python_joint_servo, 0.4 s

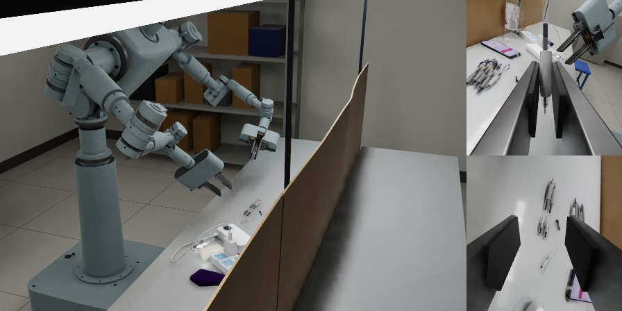R joints 20 65 -17 -115 12 49 9, 374 -58 109, 45 58 -68, 77 13 62, 43. L joints 17 46 -37 -91 -134 44 79, 411 179 162, 13 -97 -21, -94 -19 27, 11. Camera 1001 -1676 867, -32 88 -34, 94 34 0
right.servo_j([0.348, 1.130, -0.292, -2.015, 0.213, 0.859, 0.156])
right.gripper.move(0.043)
left.servo_j([0.290, 0.808, -0.638, -1.581, -2.342, 0.773, 1.381])
left.gripper.move(0.011)

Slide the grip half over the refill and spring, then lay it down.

right.gripper.move(0.042)
left.servo_j([0.253, 0.809, -0.606, -1.585, -2.304, 0.790, 1.324])
left.gripper.move(0.005)
